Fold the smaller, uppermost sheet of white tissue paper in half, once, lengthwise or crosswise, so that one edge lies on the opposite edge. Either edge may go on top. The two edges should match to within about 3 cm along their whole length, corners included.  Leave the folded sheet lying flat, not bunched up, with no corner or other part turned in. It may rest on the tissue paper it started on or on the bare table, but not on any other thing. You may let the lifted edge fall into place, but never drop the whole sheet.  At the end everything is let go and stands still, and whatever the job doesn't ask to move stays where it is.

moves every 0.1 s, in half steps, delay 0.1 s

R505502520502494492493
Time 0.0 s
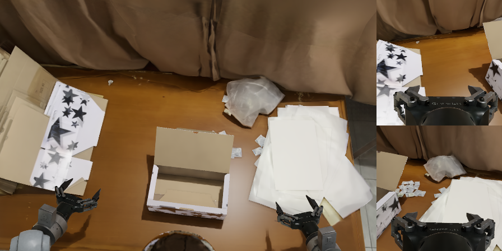C565 R583795318484556581598500520102e566757173 L414797333526557578594503466102e402749184

R512504537503488482493
R517506563505480470484e602506543
R522508579504474464488e627502560
R522510589500470460480
R527512593498472460486
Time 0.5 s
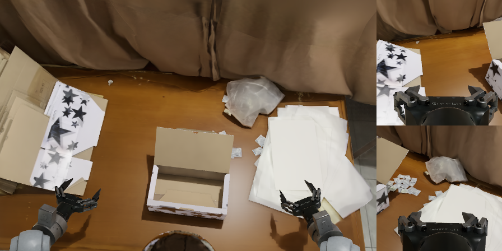C565 R587797331484558580591478534085e585757183 L414797333526557578594503466102e402749184

R525512595496470460479
R527516595494470460486
R529516595490472460479
R529518593486472463486
R531518593484470465479e599422649
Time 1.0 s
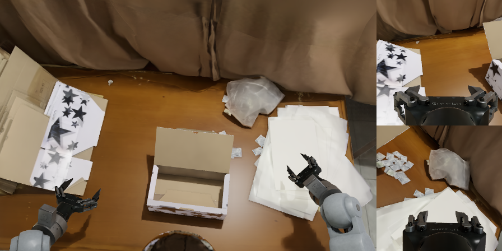C565 R592800352486566573570454555059e613753208 L414797333526557578594503466102e402749184

R535520594482472465485e571432651
R537522592478472465482
R535520594476472469489
R531522601473472471494
R527524601471474475500
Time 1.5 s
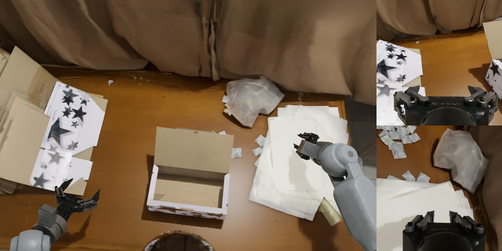C565 R599806373491582556537450579032e628744244 L414797333526557578594503466102e402749184

R523530593471474479500
R524536585469476479500
R519542565471482483500
R513540551473486489500
R511536527480490493500
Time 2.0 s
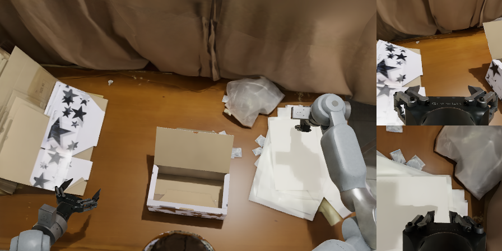C565 R604816395498596529506471596031e615747283 L414797333526557578594503466102e402749184

R507528516486494495500
R506516504492498496500e493484522
R502506502e502486508
R504498502
R504500500
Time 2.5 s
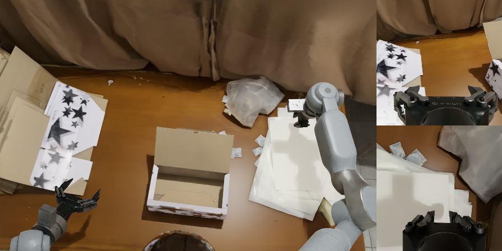C565 R604820398500598520501480598031e610744294 L414797333526557578594503466102e402749184

hold
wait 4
R502514510
R503528518500502500500
R501536520
R501538520500502500500
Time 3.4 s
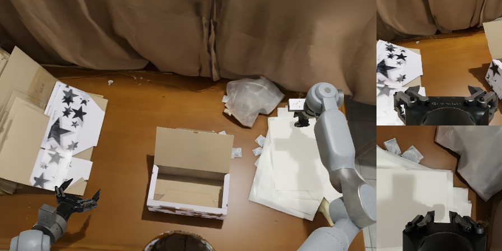C565 R605824400501598520502480598031e608745295 L414797333526557578594503466102e402749184

R503532514
R500526506
R498518504e498492508
R498514502e500490506
R502506500500500498469
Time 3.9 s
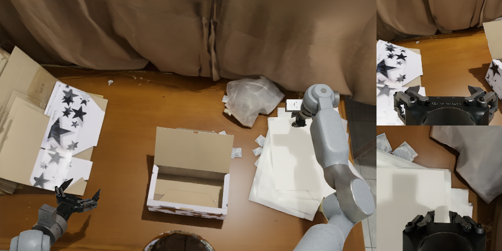C565 R605830403500598521503479598031e605745298 L414797333526557578594503466102e402749184

R502504498500500500469
R500502498500500500480
R498502500498500500493
R498502500500500500493
R498500500500498500493
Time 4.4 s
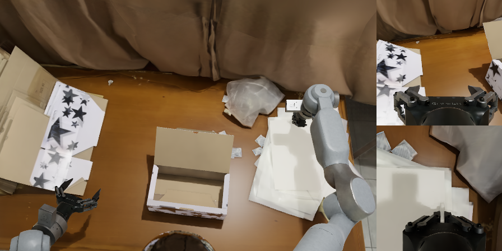C565 R606830403501598520503479598007e605745299 L414797333526557578594503466102e402749184

hold
hold
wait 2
R500482498506500500493
R500464496514502499493
R499440488526500499493
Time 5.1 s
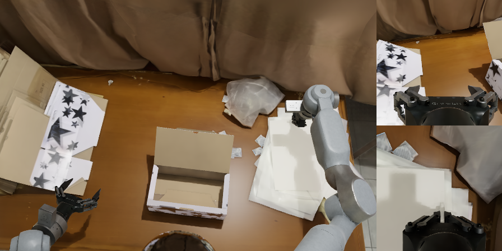C565 R605830403501598521503479598007e606745298 L414797333526557578594503466102e402749184

R495426478534498500493
R492416454540498500493
R489412434542500498493
R486418417540498496493
R484424411538496498493
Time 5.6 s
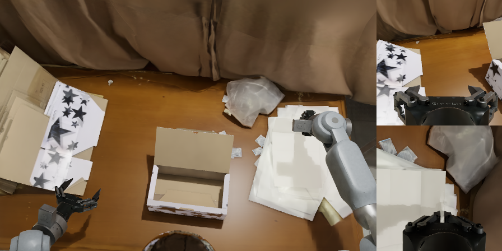C565 R607810393503585553505447585007e625740267 L414797333526557578594503466102e402749184

R485438401536498498493
R489448394536500496493
R484474385534498496493
R486496379532498494493
R488528376534500494494
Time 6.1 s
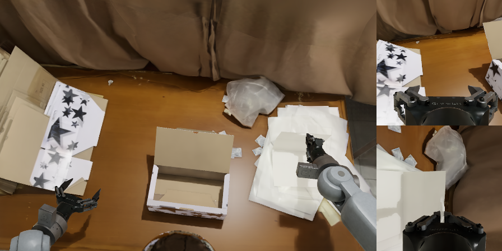C565 R605795371505560580504420560007e635716237 L414797333526557578594503466102e402749184

R486552377536500496494
R489574392530500499494
R494584408524500499494
R499580436518502499494
R502574452510502500494
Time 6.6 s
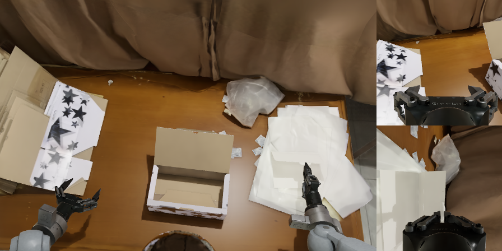C565 R603805348506533594502406533007e635709234 L414797333526557578594503466102e402749184

R502556464506502500494
R502544466504502500494
R501528474e495528484
R499520480e495518484
R502508490
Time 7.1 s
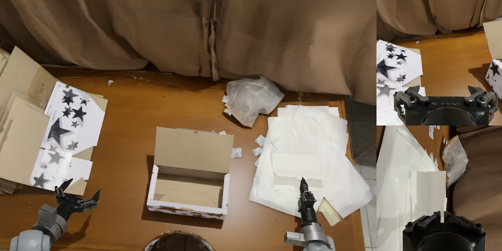C565 R603817339507529595502404529007e634720232 L414797333526557578594503466102e402749184

R500502496
hold
R500498504
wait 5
R500500500502500500519
R500500500502500500519
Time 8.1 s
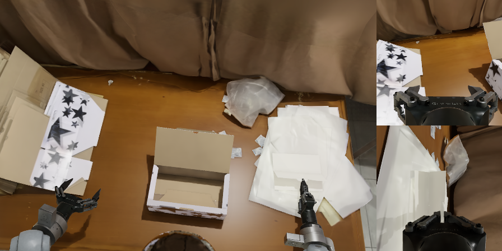C565 R603817339508529596502404528008e633721231 L414797333526557578594503466102e402749184

R500500498500500500515
R500500498500500500505
hold
hold
hold
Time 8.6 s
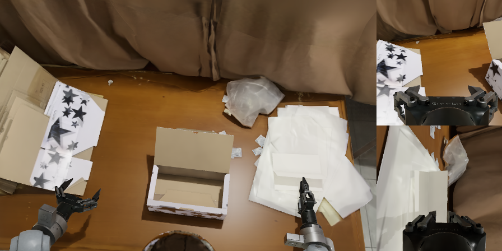C565 R603817339508528596502404528024e633721231 L414797333526557578594503466102e402749184

R499494482500500500507
R498490464498500500507
R497480442494500500519
R495468430494500500515
R493450432492498500535
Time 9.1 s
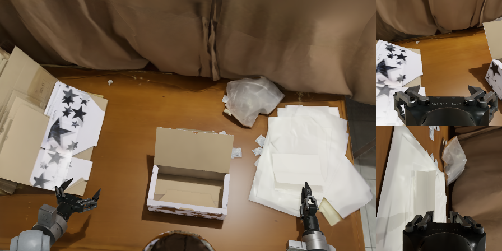C565 R603814333508528596502404528034e634716232 L414797333526557578594503466102e402749184

R493442438490498500528
R492438458492498500539
R493446470490500500525
R495460484494500500521
R494472492496498500510
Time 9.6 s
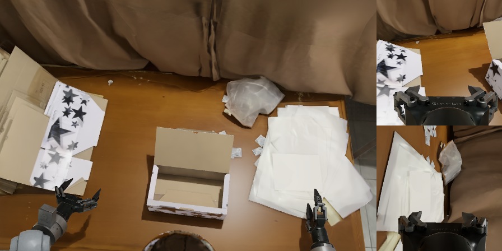C565 R602800320508535593502406535088e634692240 L414797333526557578594503466102e402749184

R498490496498500500505
R500496500
hold
hold
hold
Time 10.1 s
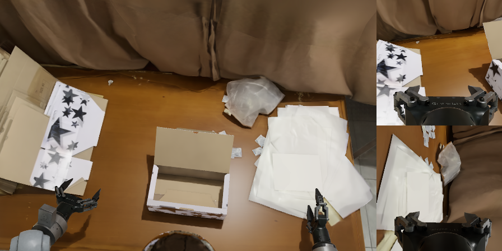C565 R602797319507536593501407536095e633688242 L414797333526557578594503466102e402749184

hold
hold
hold
hold
hold
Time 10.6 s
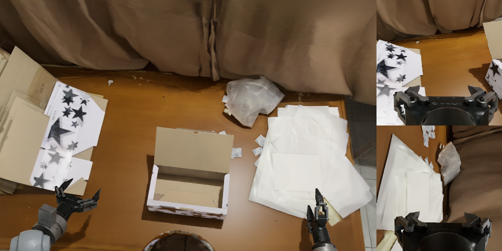C565 R602797319507536593502407536095e633688242 L414797333526557578594503466102e402749184

hold
hold
hold
hold
hold
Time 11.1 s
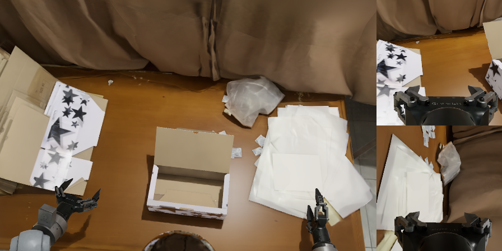C565 R602797319508536593502407536095e633688242 L414797333526557578594503466102e402749184

done
